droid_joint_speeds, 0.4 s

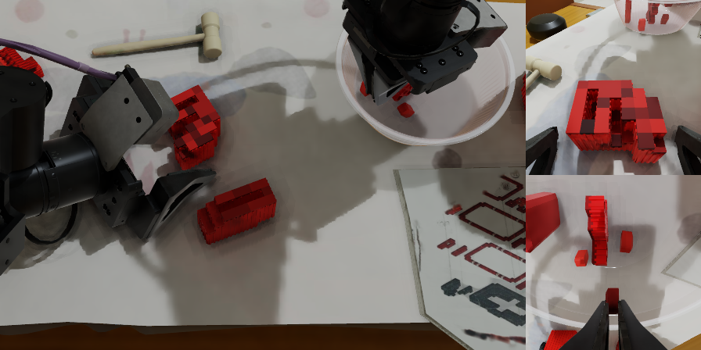R joints 16 121 94 -65 -8 74, 371 -146 64, -7 12 -99, -85 -52 0, 6. L joints -21 122 33 61 33 18, 348 38 13, 48 -78 -40, -86 -51 -2, 89. Camera -13 -7 699, 43 -5 -90, -2 -100 4

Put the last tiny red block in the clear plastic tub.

[0.00, 0.02, -0.05, 0.09, 0.00, -0.01, 0.79, 0.07, -0.31, -0.14, -0.20, 0.06, 0.05, 0.00]
